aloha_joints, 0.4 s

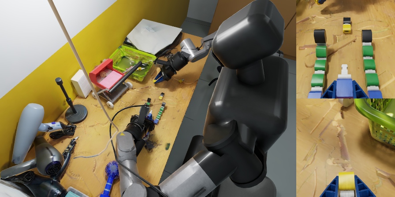R joints -25 -80 41 -120 128 -33 111, 411 -213 45, 54 39 -75, 58 -81 -1, 18. L joints -43 62 -63 -97 -39 -36 4, 335 34 52, 5 -90 -44, -100 -6 1, 18. Camera 118 469 866, 27 -53 -81, -89 -45 0
[-0.759, 1.082, -1.094, -1.699, -0.679, -0.635, 0.078, 0.18, -0.431, -1.394, 0.715, -2.096, 2.240, -0.577, 1.944, 0.18]

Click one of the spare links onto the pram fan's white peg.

[-0.759, 1.082, -1.094, -1.699, -0.679, -0.635, 0.078, 0.00, -0.444, -1.413, 0.706, -2.120, 2.231, -0.586, 1.945, 0.00]
